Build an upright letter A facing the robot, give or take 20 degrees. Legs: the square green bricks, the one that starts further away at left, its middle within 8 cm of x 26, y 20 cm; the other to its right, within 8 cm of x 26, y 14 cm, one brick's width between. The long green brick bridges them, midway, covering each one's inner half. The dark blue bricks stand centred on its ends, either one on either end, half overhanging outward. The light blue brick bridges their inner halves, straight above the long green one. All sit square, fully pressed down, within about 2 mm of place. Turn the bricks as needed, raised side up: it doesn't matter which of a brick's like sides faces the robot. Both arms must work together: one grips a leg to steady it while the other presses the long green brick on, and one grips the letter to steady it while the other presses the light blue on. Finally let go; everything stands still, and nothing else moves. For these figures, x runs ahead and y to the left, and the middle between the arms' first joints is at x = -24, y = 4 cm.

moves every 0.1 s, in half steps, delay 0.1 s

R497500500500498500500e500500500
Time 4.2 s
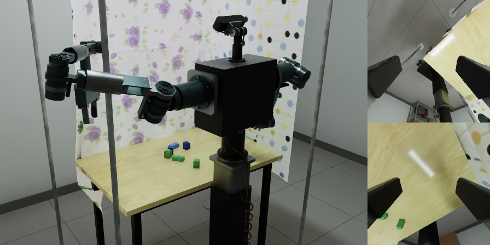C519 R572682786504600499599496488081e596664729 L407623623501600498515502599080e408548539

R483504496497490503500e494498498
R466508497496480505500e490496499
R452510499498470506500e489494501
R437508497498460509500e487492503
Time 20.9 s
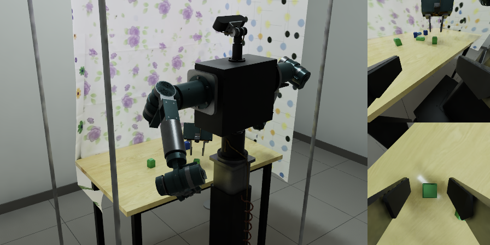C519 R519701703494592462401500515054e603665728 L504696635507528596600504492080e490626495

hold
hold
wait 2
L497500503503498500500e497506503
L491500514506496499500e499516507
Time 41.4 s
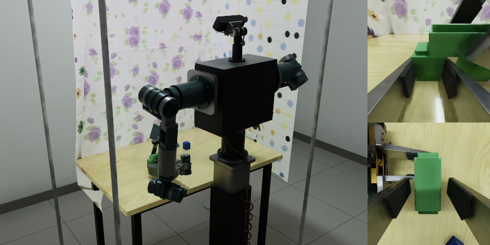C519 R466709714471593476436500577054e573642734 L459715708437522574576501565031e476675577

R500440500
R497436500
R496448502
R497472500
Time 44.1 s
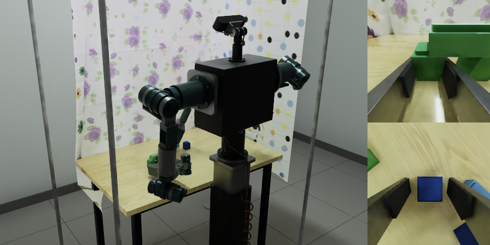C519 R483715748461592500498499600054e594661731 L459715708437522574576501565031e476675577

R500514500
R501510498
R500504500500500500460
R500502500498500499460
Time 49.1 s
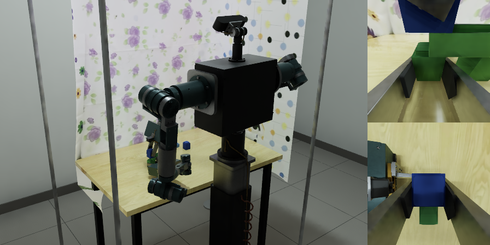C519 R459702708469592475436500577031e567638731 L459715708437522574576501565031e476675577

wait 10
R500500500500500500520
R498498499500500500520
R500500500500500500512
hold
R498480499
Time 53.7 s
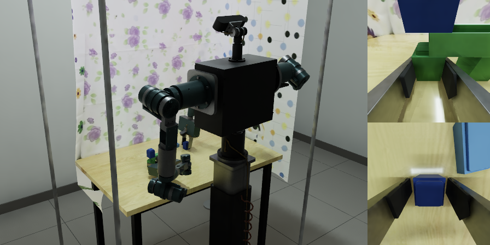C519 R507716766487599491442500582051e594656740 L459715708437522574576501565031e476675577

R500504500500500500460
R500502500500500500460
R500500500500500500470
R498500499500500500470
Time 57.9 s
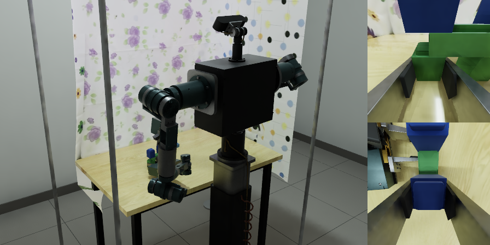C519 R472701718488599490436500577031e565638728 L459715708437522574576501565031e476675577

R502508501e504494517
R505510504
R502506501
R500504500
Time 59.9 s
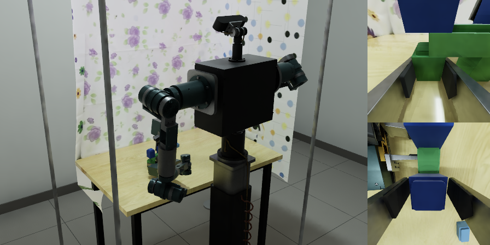C519 R472703718488599490436500577054e566637730 L459715708437522574576501565031e476675577

R500462500
R499450502
R499444502e495476522
R499454502e495476522
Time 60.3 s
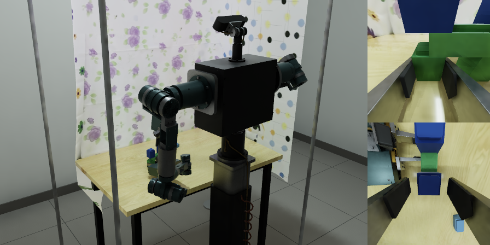C519 R472693718488599490436500577054e565635732 L459715708437522574576501565031e476675577

R499464504
R499482502
hold
hold
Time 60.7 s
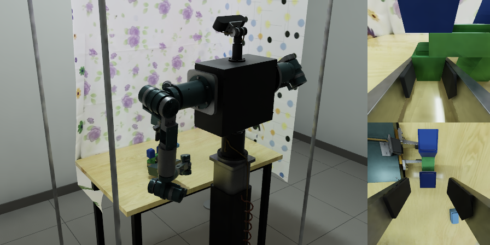C519 R472689719488599491436499577054e564632734 L459715708437522574576501565031e476675577

hold
R504506511e503502505
R509518539497496500500e513502521
R518532575494490501500e523502538
R528540607494488501500e533502551
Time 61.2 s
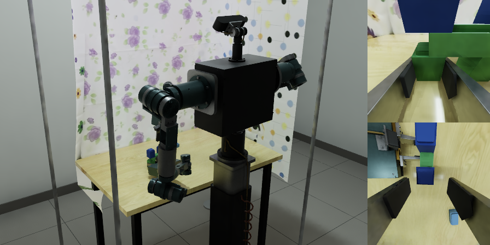C519 R474692726488599487432501574054e568632739 L459715708437522574576501565031e476675577

R536540629492488504500e541500560
R544538641492490506500e548498564
R547532643494492508500e548496561
R544524628496494507500e543494551
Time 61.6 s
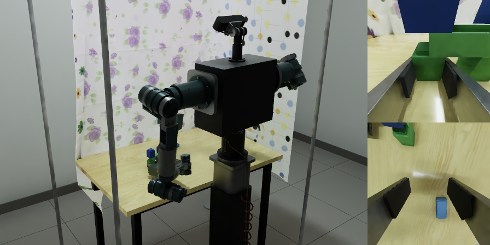C519 R482700755485597481426502567054e576632750 L459715708437522574576501565031e476675577

R538516602499498507500e536494541
R524508562e524496525
R512504526e508498509
R502500504
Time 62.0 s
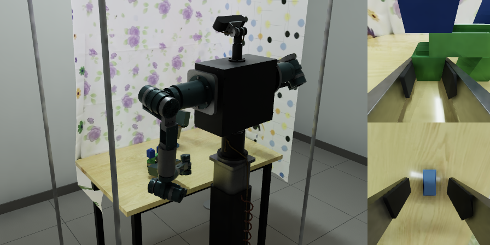C519 R488703770483597480425500567054e582631756 L459715708437522574576501565031e476675577

hold
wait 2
R498528499499498502500
R498558496
R499560494
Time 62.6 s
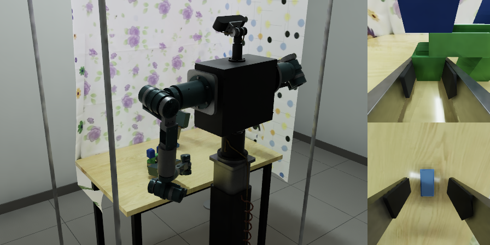C519 R487708770481596480425499566054e581632756 L459715708437522574576501565031e476675577

R500550497
R501536498
R501522498
R500514497
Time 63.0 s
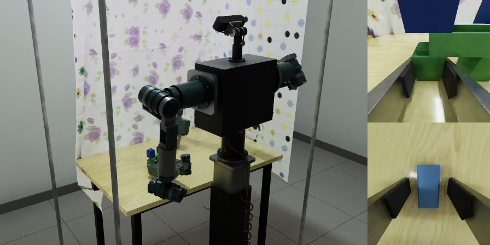C519 R487716769482596480425500566054e580633753 L459715708437522574576501565031e476675577

R500510497
R500504500500498500460
R500500500500498500460
R500500500500500500468
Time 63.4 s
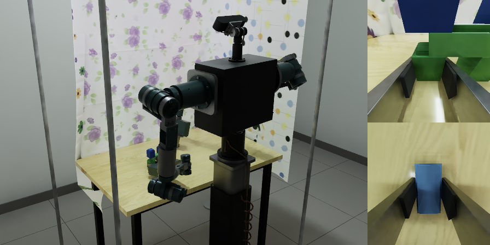C519 R488718769482596479424500565031e579633753 L459715708437522574576501565031e476675577

R500500500500500500470
R500500500500500500470
R500500500500500500470
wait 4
R500474500
R500446500
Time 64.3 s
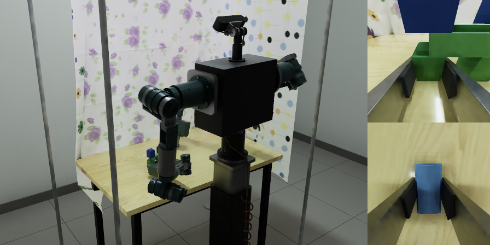C519 R488716768482596479424500565031e580633754 L459715708437522574576501565031e476675577

R500410503
R500382503
R486390476502504501490
R475402448
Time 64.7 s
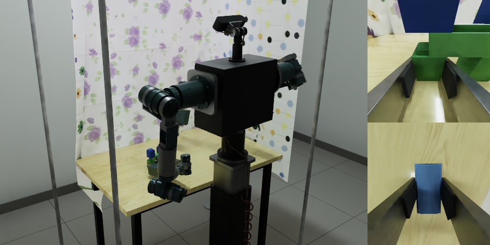C519 R487694767482596480426500567031e580630756 L459715708437522574576501565031e476675577

R464438415502506501490
R451470389502510501490
R450484373500508500490
R449486374500508500490
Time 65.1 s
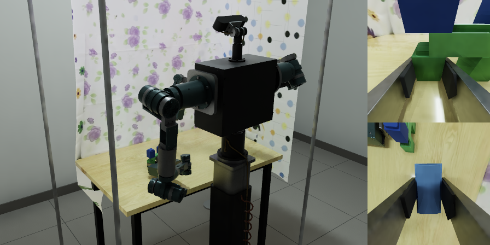C519 R477684745480596481430499572031e575630751 L459715708437522574576501565031e476675577

R450492373500510500490
R451494371500510500490
R457502392500506500490
R463508407500506500490
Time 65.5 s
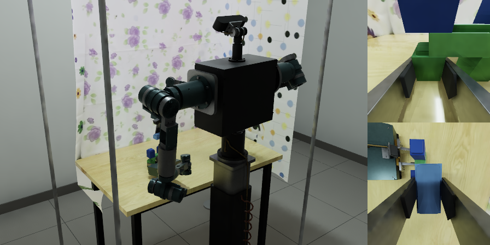C519 R467683719479596483435499576031e567631740 L459715708437522574576501565031e476675577

R483522449
R496534483e500500497
R499530494e502498507
R502522504
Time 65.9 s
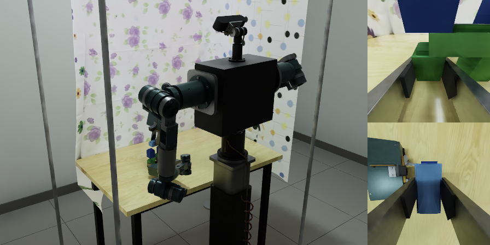C519 R465689712479596483437499577031e564631735 L459715708437522574576501565031e476675577

R500512503
R500508500
hold
hold
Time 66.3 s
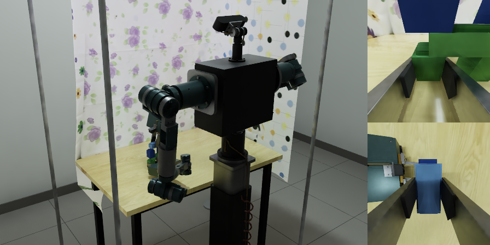C519 R464691713479596484437499577031e564631735 L459715708437522574576501565031e476675577

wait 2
R502502501
R503506503
R502506501
R502506501
R502506501
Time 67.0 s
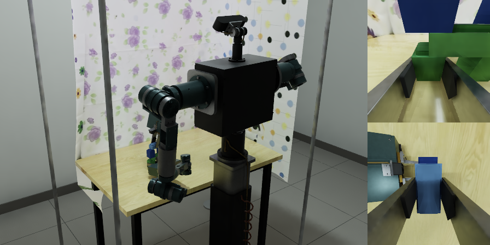C519 R465692713479596483437499577031e565631736 L459715708437522574576501565031e476675577

R502506501
R502506501e502494510
R504504501e503492513
R506504505
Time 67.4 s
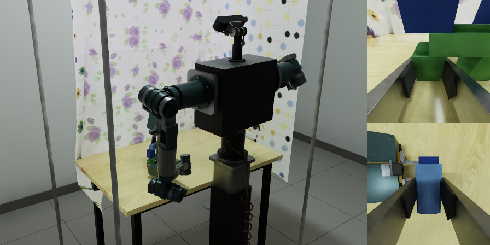C519 R465692713478596483436499577031e565631736 L459715708437522574576501565031e476675577

R505506504
R502508501
R502508501
R503510503
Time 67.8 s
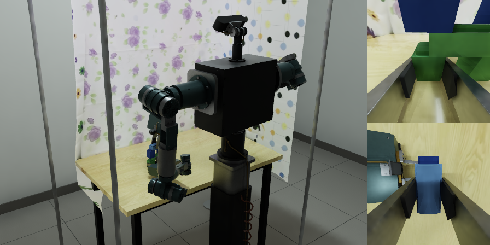C519 R465693713478596483437499577031e565631737 L459715708437522574576501565031e476675577

R502508501
R502506501
R503504503
R503504500
R502504501
R502504501
R503504500
R502504501
R502504501
R503504503
R502504501
R503502500
R503502500
R502504501
R502500501500500500524 L500500500500500500520
